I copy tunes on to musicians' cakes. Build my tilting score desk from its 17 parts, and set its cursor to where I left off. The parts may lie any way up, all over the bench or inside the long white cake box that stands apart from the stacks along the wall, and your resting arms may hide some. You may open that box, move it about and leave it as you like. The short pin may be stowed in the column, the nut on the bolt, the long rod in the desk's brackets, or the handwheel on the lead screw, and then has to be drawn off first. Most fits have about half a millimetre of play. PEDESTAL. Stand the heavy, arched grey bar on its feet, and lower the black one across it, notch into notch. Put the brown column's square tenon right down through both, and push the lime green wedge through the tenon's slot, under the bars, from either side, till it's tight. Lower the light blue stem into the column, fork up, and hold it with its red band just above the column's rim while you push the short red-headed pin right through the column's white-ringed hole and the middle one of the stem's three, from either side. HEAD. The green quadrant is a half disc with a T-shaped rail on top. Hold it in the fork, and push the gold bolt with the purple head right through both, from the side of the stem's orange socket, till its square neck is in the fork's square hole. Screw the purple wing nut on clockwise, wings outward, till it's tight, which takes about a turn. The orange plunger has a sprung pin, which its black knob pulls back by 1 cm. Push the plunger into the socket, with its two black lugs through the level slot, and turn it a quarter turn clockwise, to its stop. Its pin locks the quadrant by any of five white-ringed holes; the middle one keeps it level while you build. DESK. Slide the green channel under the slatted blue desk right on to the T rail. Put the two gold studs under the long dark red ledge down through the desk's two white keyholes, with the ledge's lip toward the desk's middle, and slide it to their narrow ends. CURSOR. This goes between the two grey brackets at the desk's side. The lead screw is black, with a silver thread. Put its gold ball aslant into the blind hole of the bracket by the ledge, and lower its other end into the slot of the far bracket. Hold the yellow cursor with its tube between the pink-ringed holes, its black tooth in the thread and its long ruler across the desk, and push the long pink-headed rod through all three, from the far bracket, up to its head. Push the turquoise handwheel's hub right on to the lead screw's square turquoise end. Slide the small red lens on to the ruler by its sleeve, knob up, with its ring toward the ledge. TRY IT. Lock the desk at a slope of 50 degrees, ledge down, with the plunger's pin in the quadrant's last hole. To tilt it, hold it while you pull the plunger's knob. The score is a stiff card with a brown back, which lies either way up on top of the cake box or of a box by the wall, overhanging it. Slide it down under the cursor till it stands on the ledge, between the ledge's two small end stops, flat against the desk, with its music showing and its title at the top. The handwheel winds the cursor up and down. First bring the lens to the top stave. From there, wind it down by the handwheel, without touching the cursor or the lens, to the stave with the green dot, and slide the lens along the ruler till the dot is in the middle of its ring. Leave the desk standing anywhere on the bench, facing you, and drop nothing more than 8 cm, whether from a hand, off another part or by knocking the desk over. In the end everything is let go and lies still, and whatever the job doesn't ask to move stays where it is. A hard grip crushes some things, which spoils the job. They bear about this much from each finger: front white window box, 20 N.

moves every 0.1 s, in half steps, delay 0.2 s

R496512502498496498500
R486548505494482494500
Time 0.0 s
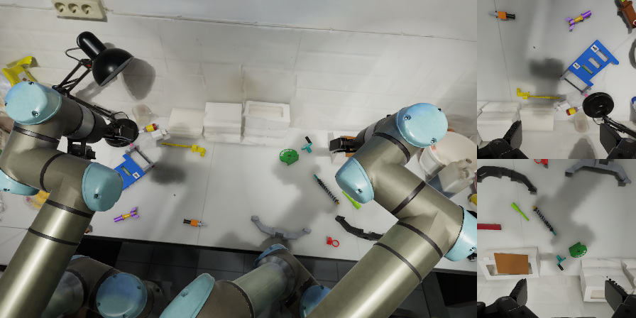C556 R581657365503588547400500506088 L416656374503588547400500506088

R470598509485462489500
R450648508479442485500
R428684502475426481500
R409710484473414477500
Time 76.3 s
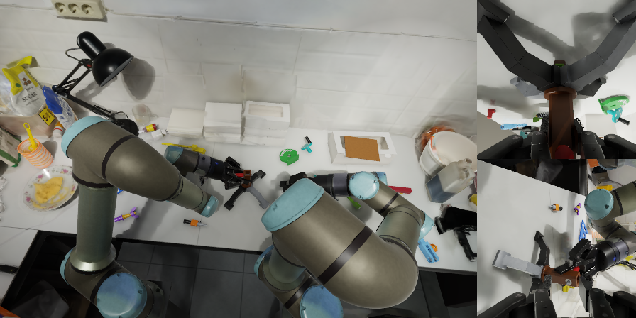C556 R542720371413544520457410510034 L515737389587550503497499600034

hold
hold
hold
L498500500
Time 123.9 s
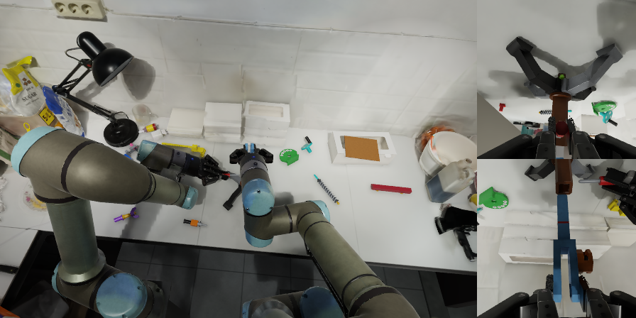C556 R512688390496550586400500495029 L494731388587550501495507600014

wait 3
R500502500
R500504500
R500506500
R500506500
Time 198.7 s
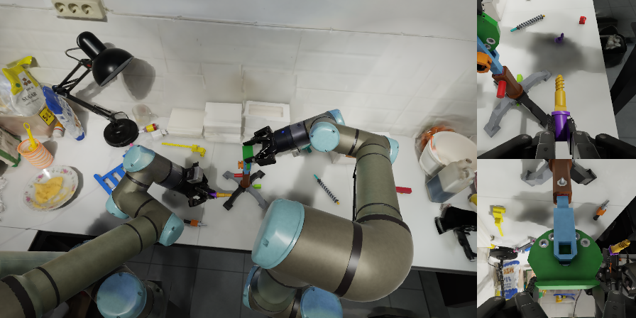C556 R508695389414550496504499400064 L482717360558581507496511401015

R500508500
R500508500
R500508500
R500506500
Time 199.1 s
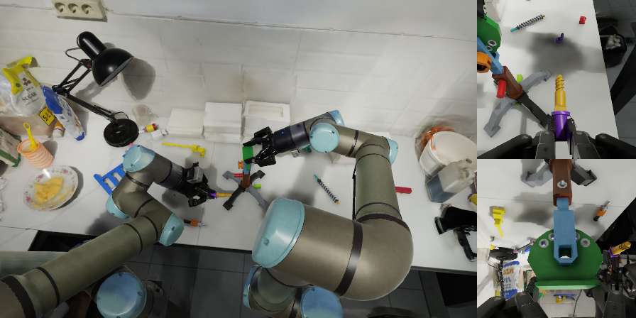C556 R508696389414550496504499400064 L482717360558581507496511401015

R500506500
R500506500
R500506500
R500504500
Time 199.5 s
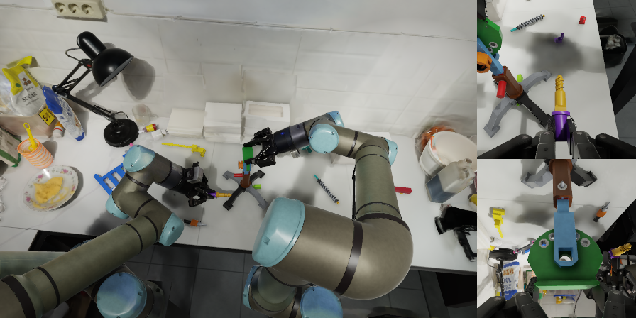C556 R508697389414550496504499400064 L482717360558581507496511401015

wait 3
L500474500
L500450500
L500430502
L500432500
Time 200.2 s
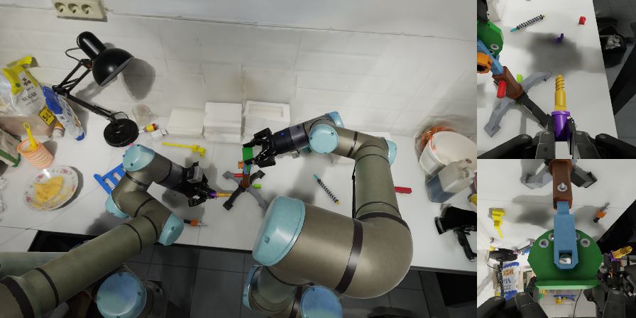C556 R508697389414550496504499400064 L482713360558581507496511401015

L500456500
L500480500
hold
hold
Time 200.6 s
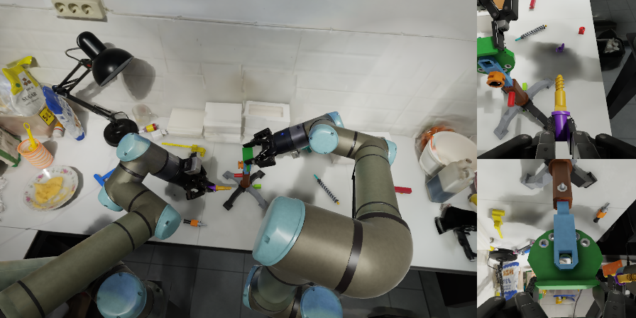C556 R508697389414550496504499400064 L482704360558581507496511401015

L505496516498498502490
L515492555492496506490
L525494607487492513490
L529502639481490517490
L525512637483490515490
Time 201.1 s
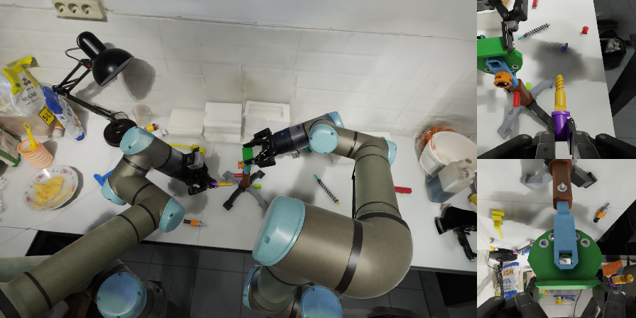C556 R508697389414550496504499400064 L484703369555583505498507400015

L515514599487492511490
L506510548494496504490
L501504512
hold
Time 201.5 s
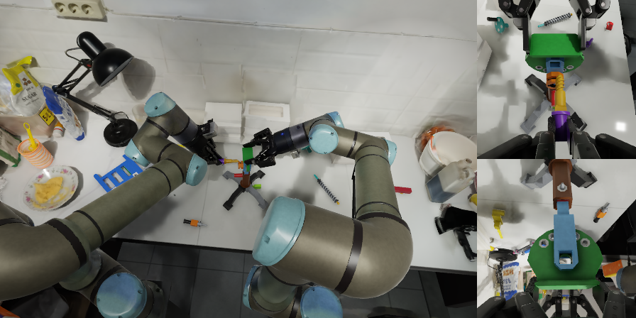C556 R508697389414550496504499400064 L488705388548588500503498400015

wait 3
L502500500
L504498500
L506498500
L506500500
L506500500
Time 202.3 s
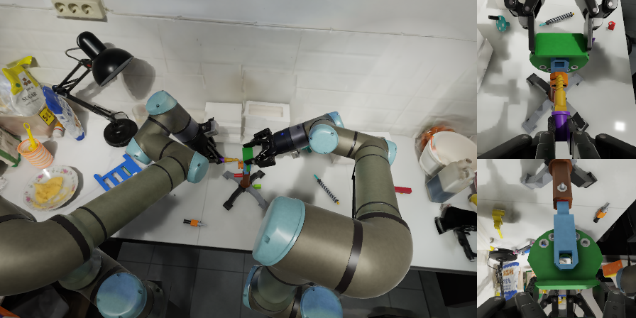C556 R508697389414550496504499400064 L488705388548587500504498400015

L506500502
L506500502
L506500502
L506498502
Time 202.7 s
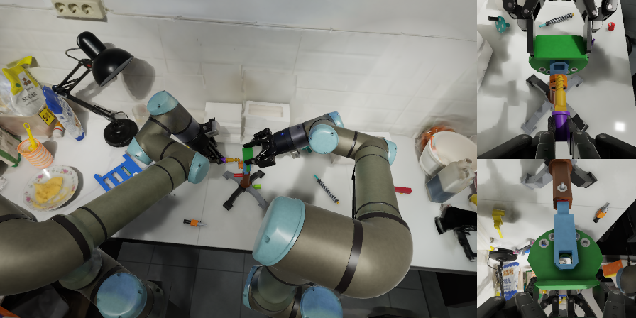C556 R508697389414550496504499400064 L489705388548587500504498400015

L506498500
L506500502498500500490
L506500500
L508500502
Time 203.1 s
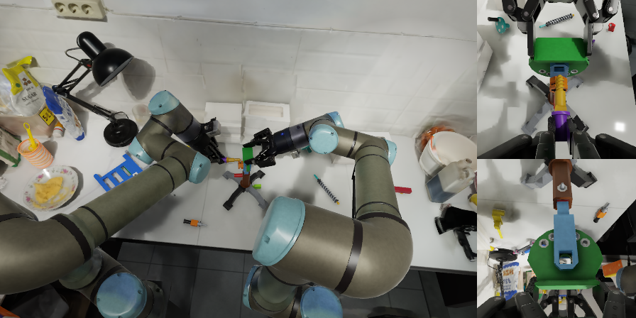C556 R508697389414550496504499400064 L490705388548587500504498400015

L506498500
L508498502
L506498502
L506500502
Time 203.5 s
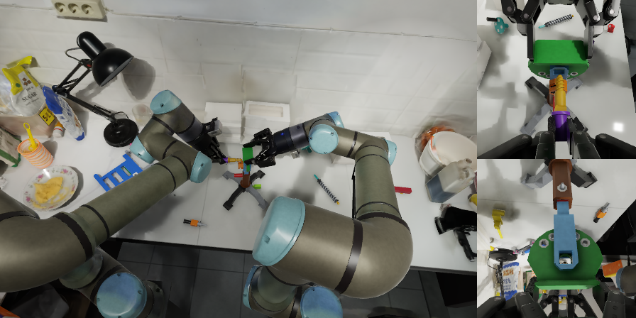C556 R508697389414550496504499400064 L491705388549587499504497400015

L506500502
L506500502
L506500500
L506500502
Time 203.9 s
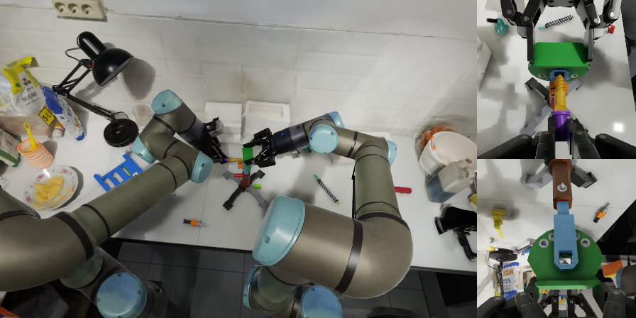C556 R508697389414550496504499400064 L492705388549587499504497400015

L506500502
L506500502
L506500500
L506500502
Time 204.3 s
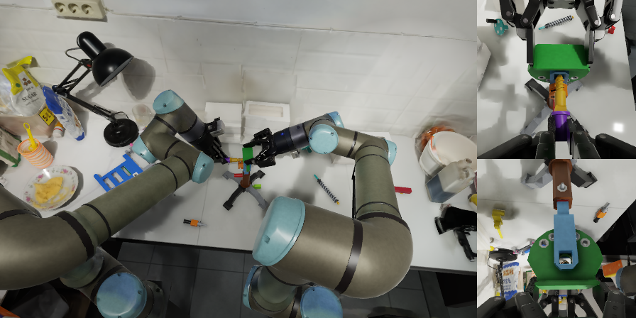C556 R508697389414550496504499400064 L493705388549587499504497400015

L506500502
L506500502
L506498502
L506500502
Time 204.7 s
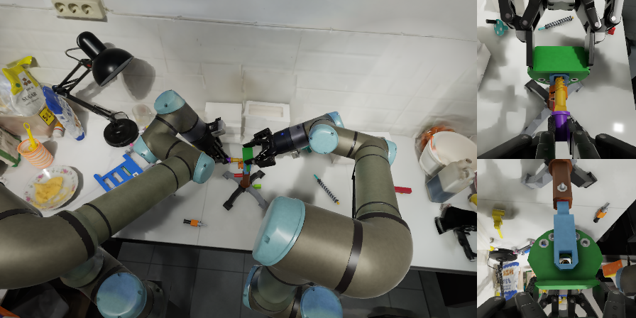C556 R508697389414550496504499400064 L494705388549587499504497400015

L506500502
L508500502
L506500502
L508500502
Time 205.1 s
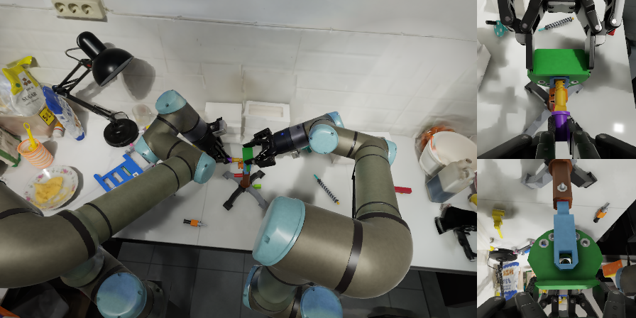C556 R508697389414550496504499400064 L494705388549587499504497400015

L504500502
L506500502
L504498502
L506500502
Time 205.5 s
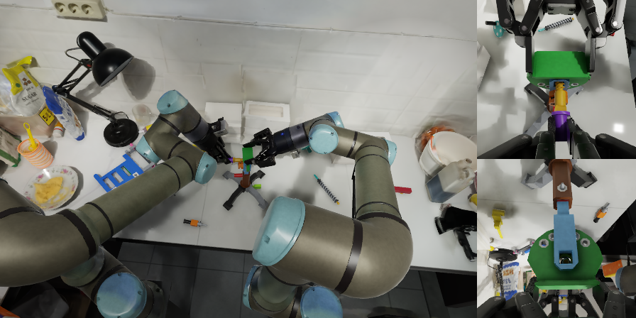C556 R508697389414550496504499400064 L495705388549587499504497400015

L506498502
L508500502
L508500502
L506500500
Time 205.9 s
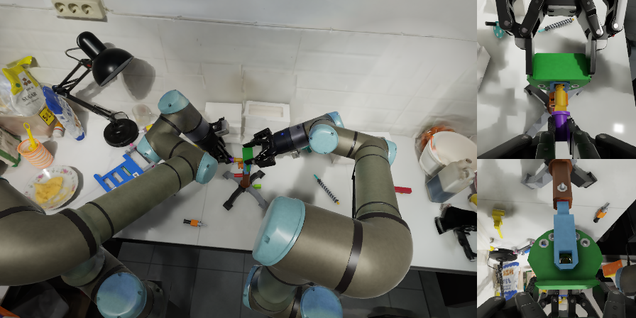C556 R508697389414550496504499400064 L496705388549587499504497400015

L506500502
L504498502
L506498502
L506498500
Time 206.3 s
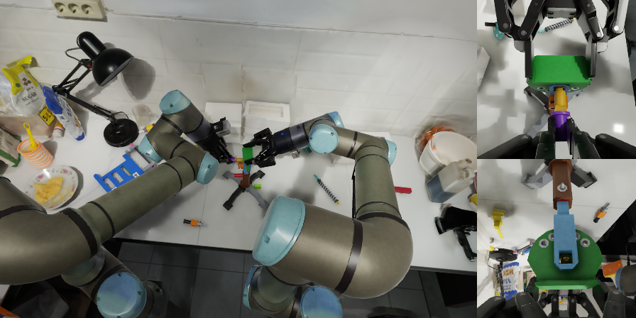C556 R508697389414550496504499400064 L497705388549587499504497400015

L506500500
L506500502
L508500502
L508500502
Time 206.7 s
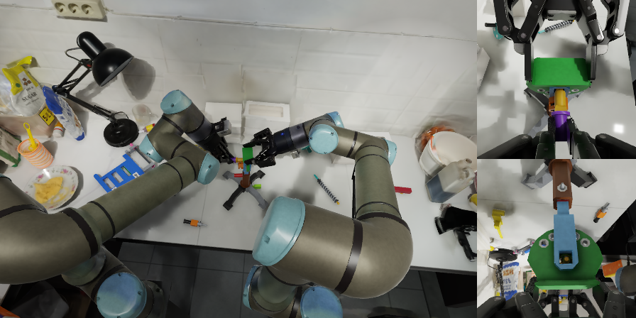C556 R508697389414550496504499400064 L498705388548587499504497400015

L508500502
L506500502
L504498502
L504498502
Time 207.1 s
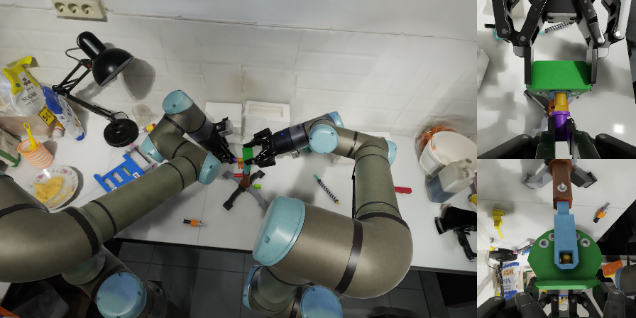C556 R508697389414550496504499400064 L499705388549587499504497400015

L506500502
L508500502
L508500502
L506498502
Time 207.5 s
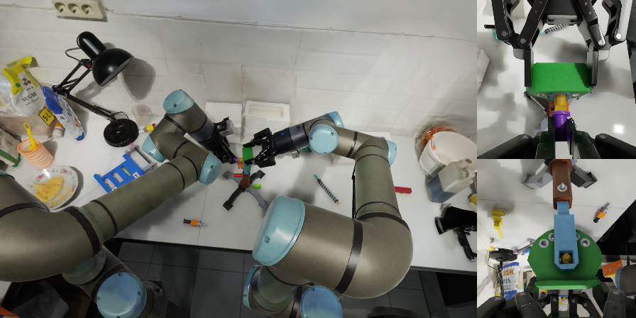C556 R508697389414550496504499400064 L500705388549587499504497400015

L506500502
L506500502
L508500502
L506498500
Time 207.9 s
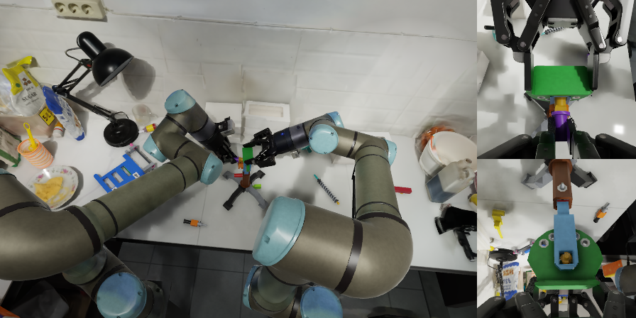C556 R508697389414550496504499400064 L501705388548587499504497400015

L506500500
L504500500
L506500500
L506500500
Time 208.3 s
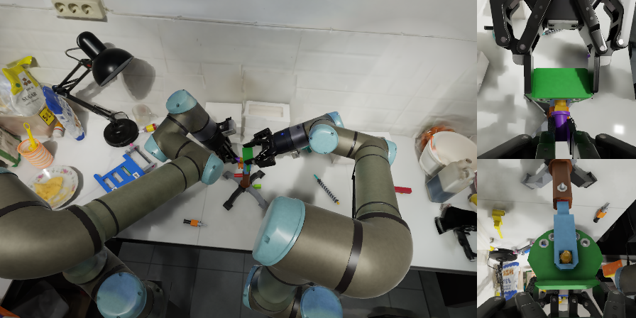C556 R508697389414550496504499400064 L501705388548587499504497400015

L504500500
L500500500
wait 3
R500500500500500500514
R500500500500500500510
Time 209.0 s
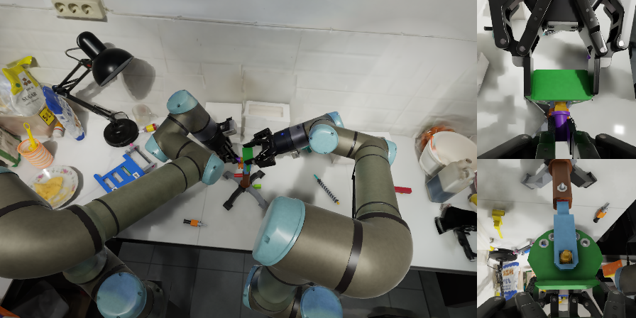C556 R508698389414550496504499400064 L502705388548587499504497400015

R500500500500500500510
R500500500500500500506
hold
hold
